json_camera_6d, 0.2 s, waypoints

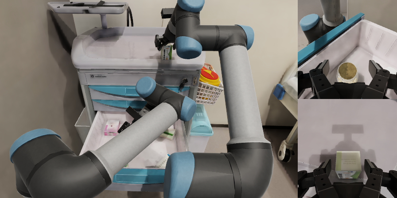R 81 -230 824, -16 21 96, 97 -13 19, 60. L -111 203 760, -63 77 -6, -61 -45 65, 70. Camera 1270, 0 -83 -56
{"right": {"position": [0.081, -0.230, 0.824], "rotation": [-0.164, -0.968, 0.188, 0.973, -0.128, 0.190], "gripper": 0.060}, "left": {"position": [-0.111, 0.203, 0.760], "rotation": [-0.477, -0.447, -0.757, -0.613, -0.448, 0.651], "gripper": 0.070}}

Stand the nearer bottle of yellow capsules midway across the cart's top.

{"right": {"position": [0.083, -0.231, 0.812], "rotation": [-0.164, -0.968, 0.189, 0.973, -0.128, 0.190], "gripper": 0.060}, "left": {"position": [-0.111, 0.202, 0.760], "rotation": [-0.476, -0.445, -0.758, -0.614, -0.449, 0.649], "gripper": 0.070}}
